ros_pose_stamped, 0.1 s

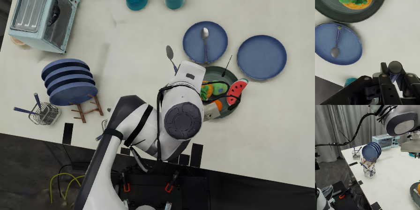R 590 -188 275, 46 3 -89, -33 94 -14, 15. Camera 421 -205 926, 13 15 -98, -2 -99 -15
pose: {position: {x: 0.5901, y: -0.1875, z: 0.2745}, orientation: {x: -0.177, y: 0.955, z: -0.028, w: 0.235}}
gripper: {position: 0.0151}

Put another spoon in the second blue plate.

pose: {position: {x: 0.6007, y: -0.2245, z: 0.2548}, orientation: {x: -0.139, y: 0.960, z: -0.013, w: 0.244}}
gripper: {position: 0.0005}
